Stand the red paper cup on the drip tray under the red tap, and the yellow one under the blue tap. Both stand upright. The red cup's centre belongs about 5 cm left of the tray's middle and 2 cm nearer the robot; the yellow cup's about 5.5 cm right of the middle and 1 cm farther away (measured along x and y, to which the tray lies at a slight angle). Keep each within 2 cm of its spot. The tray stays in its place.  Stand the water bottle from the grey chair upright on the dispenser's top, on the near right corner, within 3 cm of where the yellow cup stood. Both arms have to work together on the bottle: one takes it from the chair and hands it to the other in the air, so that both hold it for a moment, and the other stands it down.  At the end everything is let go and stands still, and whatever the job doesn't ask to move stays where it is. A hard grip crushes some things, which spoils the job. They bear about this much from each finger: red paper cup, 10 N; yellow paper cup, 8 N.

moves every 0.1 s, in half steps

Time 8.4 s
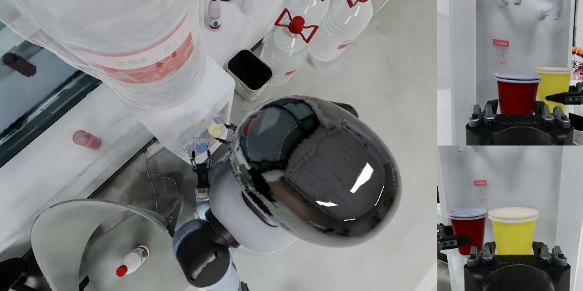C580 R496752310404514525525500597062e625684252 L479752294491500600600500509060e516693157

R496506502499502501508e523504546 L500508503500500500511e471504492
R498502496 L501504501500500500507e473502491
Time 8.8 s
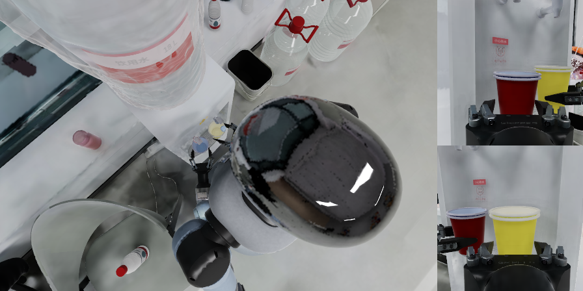C580 R495753310404514525526500597069e627684257 L480752295491500600600500509068e513694156

hold
hold
R520494497 L501494479
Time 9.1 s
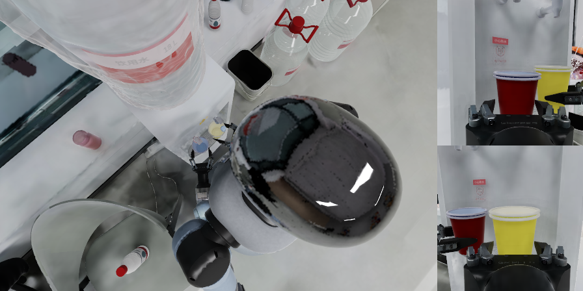C580 R496753310404514525526501597069e628683257 L480752294491500600600500509068e513693156

R539490490 L504490457
R555484486 L505484442
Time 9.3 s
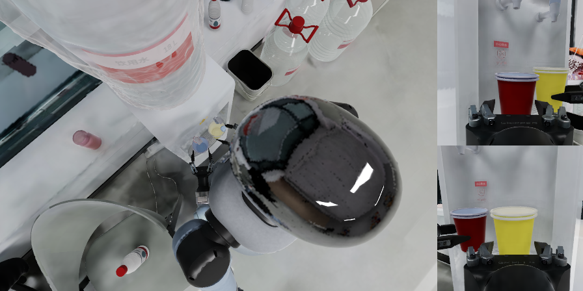C580 R501752309404514525526501597069e631680257 L480751289491500600600500509068e513690153

R559476484e543448510 L505476436
R551448490e547434508 L505444445500498500500
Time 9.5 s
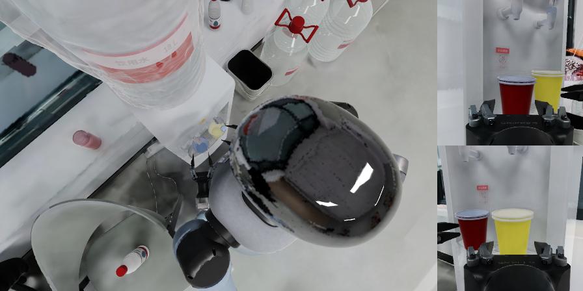C580 R507749308404514526526500597069e635674257 L480748283490500600600500510068e513685148

R539422490 L506418456
R532390498501494501514 L502388463500494500500
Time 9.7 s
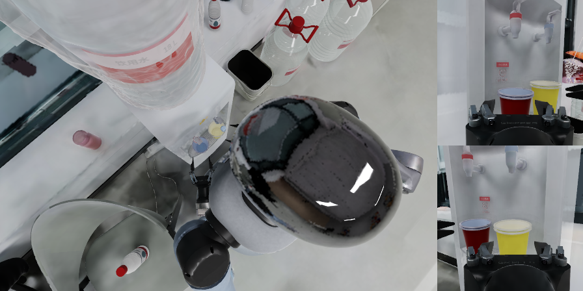C580 R511740307404514525525501597071e640666258 L481739279489500599599500511068e514677142

R533376500501490501514 L497372462497492500500e538392448
R528366505501476501510e554390553 L499362466493492499500e545376452
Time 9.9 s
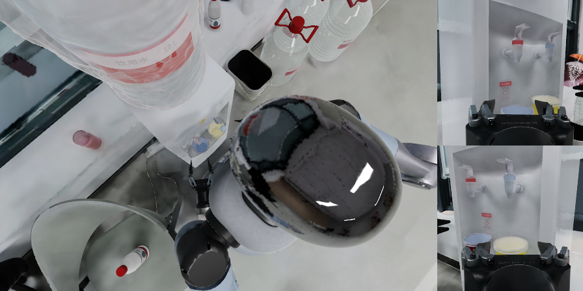C580 R515728307403514519520501598081e646655263 L480726275486503599599500514068e518666137

R526368508500464503500e551390586 L492360468490492499500
R523370516503458503500 L485364458490490499526
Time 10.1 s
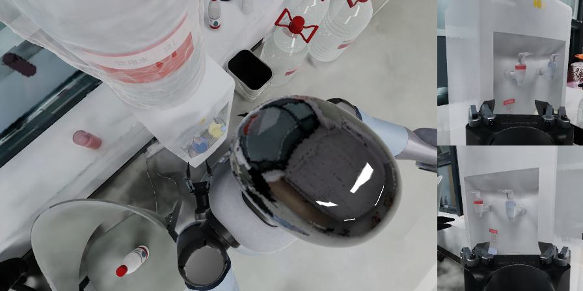C580 R518715309401513506506502600082e651643273 L479713271482506598598500518072e521651133

R524376512503454503500 L480374445489488498526
R520376508503452503500e510408586 L469410416489488498518e514320491
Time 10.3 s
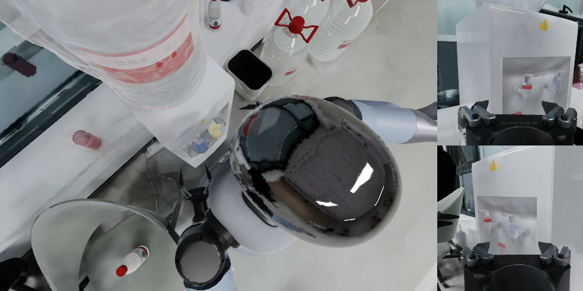C580 R520702310401511489489502599082e653632285 L476701264478510597597500522091e522634131

R519378506504452501500e500438541 L460440394489488498505e509324508
R509374505504454501500 L455476378486486498500
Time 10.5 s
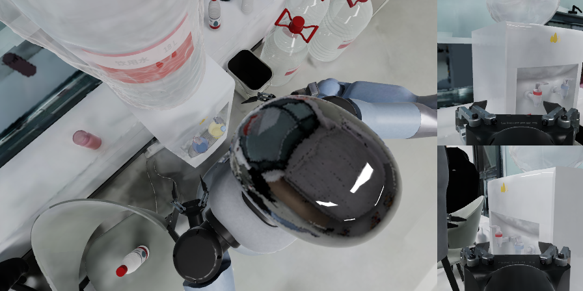C580 R522688311404511472472502596082e653626290 L471695253472513595596499528094e524618132

R499374501503454503500 L455490375487486496500
R487372493503458503500e497518538 L455502373486488495500e601440565
